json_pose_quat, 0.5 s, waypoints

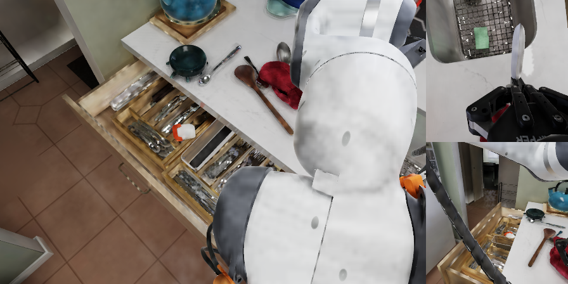R 372 -544 353, -24 -8 -97, -12 99 -5, 7. Camera 167 -13 952, 43 -24 -87, -51 -86 -2
{"arm": {"position": [0.372, -0.544, 0.353], "rotation": [0.125, 0.054, -0.990, 0.034], "gripper": 0.007}}

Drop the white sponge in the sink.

{"arm": {"position": [0.297, -0.570, 0.318], "rotation": [0.193, 0.046, -0.978, 0.058], "gripper": 0.000}}
